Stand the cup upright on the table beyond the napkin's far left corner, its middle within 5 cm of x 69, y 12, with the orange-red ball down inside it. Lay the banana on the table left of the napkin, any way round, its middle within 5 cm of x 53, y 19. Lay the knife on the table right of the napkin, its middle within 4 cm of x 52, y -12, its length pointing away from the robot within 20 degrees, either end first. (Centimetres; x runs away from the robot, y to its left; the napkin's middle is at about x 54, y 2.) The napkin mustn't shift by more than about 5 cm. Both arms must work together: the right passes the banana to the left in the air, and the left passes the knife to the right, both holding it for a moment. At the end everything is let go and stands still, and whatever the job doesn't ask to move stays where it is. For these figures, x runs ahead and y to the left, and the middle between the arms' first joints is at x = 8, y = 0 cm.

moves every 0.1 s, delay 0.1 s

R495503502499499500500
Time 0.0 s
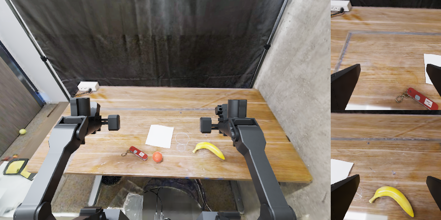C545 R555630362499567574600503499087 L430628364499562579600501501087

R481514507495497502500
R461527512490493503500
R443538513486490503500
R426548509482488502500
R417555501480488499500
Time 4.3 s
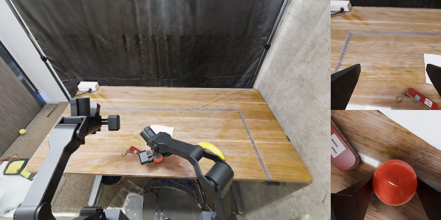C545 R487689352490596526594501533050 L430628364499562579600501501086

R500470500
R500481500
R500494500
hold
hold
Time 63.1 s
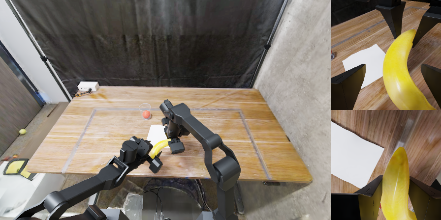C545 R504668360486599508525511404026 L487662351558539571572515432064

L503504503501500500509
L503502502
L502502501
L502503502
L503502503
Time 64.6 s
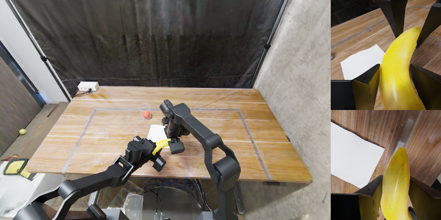C545 R504668361486599508524511404026 L490666354557538573573517434034

L500501500500500500467
L500500500500500500468
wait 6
R500500500500500500531
R500500501500500500531
R500500500500500500528
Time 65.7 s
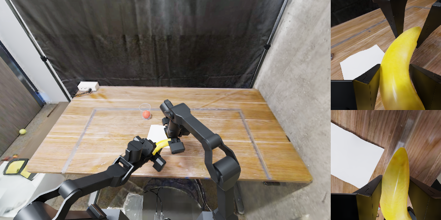C545 R504668361486599508525511404038 L491666354557538573573516434033

R500499501500501500507
hold
hold
hold
hold
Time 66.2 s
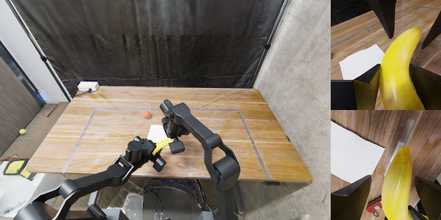C545 R504667361486599508525511404056 L491666354557538572573517433033

R507487500501499500530
R513473501502498500530
R527465498507493501517
R537465493512489501500
R543468490514487500500
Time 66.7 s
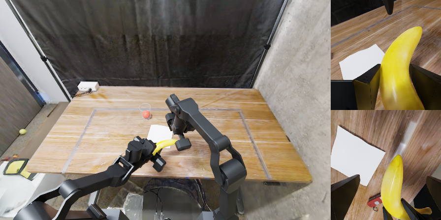C545 R511657360485598513530517406087 L491666354558538572573517433033

R542468490514486500500
R537473491512488500500
R531477492510490500500
R516487495505494500500
R505495498
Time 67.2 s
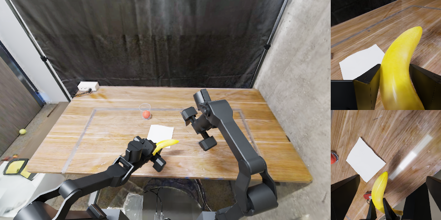C545 R529643356479593529547535419087 L491666354558538572573517433033

hold
hold
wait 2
L495503506498497500490
L482508523494487498490
L462516543490474496490
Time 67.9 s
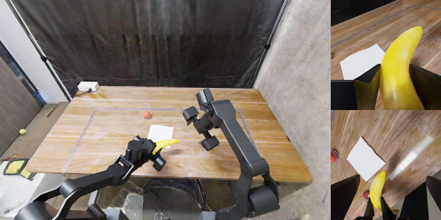C545 R529643356478593529549536420087 L489667356555539574575515436033

L442524556487464493490
L426529558486458492490
L419531552488456491490
L420530541491459492490
L432525528494467494490
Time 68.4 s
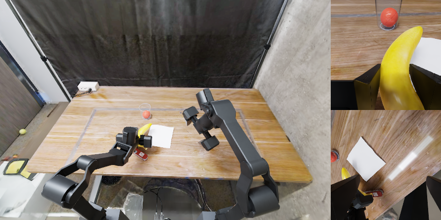C545 R529642356478593529549536420087 L457680382506552585600497495033

L456516515496479496490
L483508505498492498490
L497502501
hold
hold
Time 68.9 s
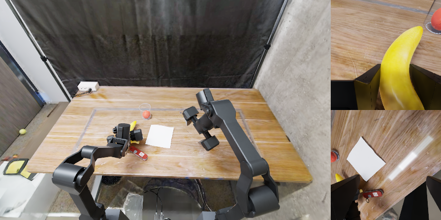C545 R529642356478593529549536420087 L442685387488556582598492520033

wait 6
L499502500
L500503500
L500506500
L500506500
L500506499
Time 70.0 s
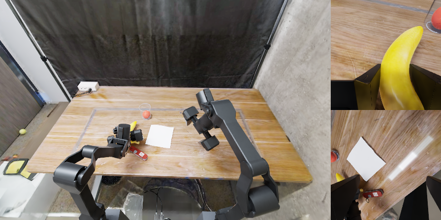C545 R529642356478593529549536420087 L442686387488556582598492520032

L499505500
L500505500
L500505500
L500506500
L499506500
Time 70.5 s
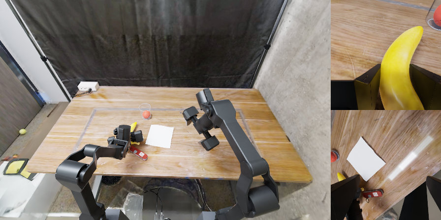C545 R529642356478593529549536420087 L442689387488556582598492520032

L500506499
L500506499
L500505500
L499505500500500501490
L500506499
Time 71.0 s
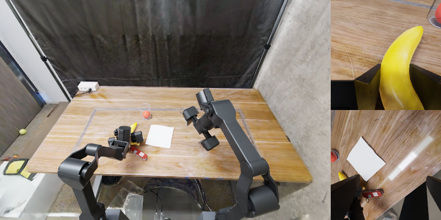C545 R529642356478593529549536420087 L442690388488556582598492520032

L499505499
L500500500500500500490
L500500500
L500502499
L500503499
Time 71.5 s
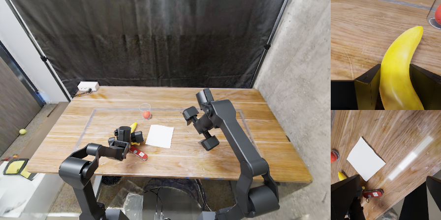C545 R529642356478593529549536420087 L442690388488554583598492520032

L500502499499500500520
L500502499499500500520
L499502499499500500519
L499503498
hold
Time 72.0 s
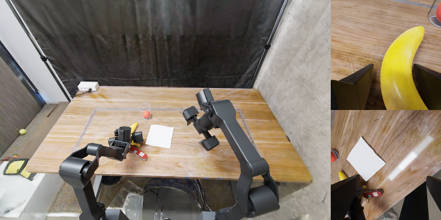C545 R529642356478593529549536420087 L442691388488555582598492520051

hold
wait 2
L501487493499500499535
L502474485498499499535
L503471483493497495521
L502472485488495491500
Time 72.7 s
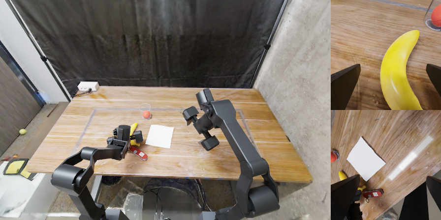C545 R529642356478593529549536420087 L442685384488558581597492521086

L501474487485494489500
L502476487485495489500
L503477487485495489500
L502476487485495489500
L502479489487495491500
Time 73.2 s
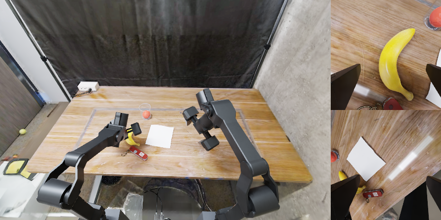C545 R529642356478593529549536420087 L443673378493578562592482534086

L502482491489496493500
L501490495494498496500
L500497498
hold
hold
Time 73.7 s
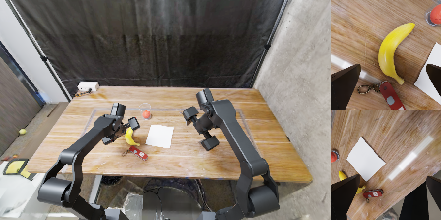C545 R529642356478593529549536420087 L443667375497585552589478541086

hold
L502504499498499498500
L506512496492495495500
L512521491483490490500
L517528485476485487500
L519529480472481486500
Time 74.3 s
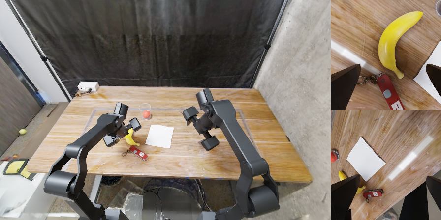C545 R529642356478593529549536420087 L447673373500593538582478552086

L519527477470479488500
L518521478472479491500
L514515481477482494500
L509508488485489497500
L504502495494496499500
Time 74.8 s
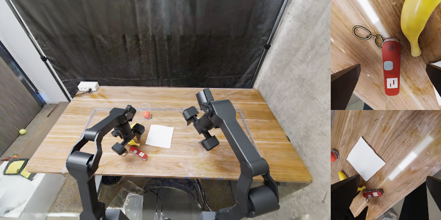C545 R529642356478593529549536420087 L455684362510599496557498582086

hold
hold
hold
hold
L499505501500499499466
L499511501500499500466
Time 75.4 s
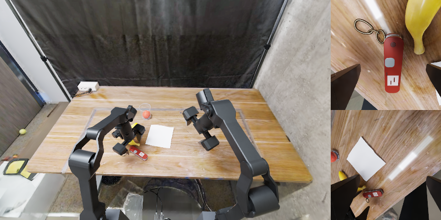C545 R529642356478593529549536420087 L455685362510599493556500583079

L500513500500499500481
L501513501
L500513501
L500514501
L500513501
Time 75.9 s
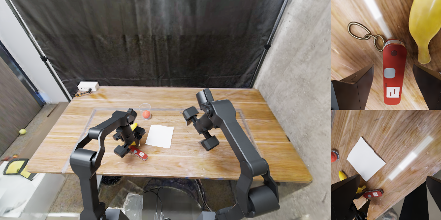C545 R529642356478593529549536420087 L455691362510599494555500584051

L501512501500500499500
L501507500500499499460
L500503500500499500460
L500500500500500500463
L500500500500500500476
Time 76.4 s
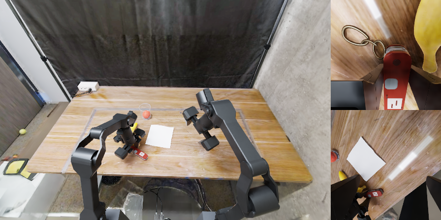C545 R529642356478593529549536420087 L455695362511599494554499584025

L500499501500500500476
L500500500500500500476
L500485500
L500470499
L499460500
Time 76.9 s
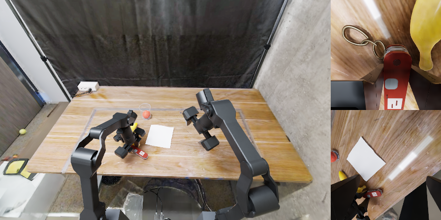C545 R529642356478593529549536420087 L455691363511599494554499584025

L500462499
L500478500
L500492500
hold
hold
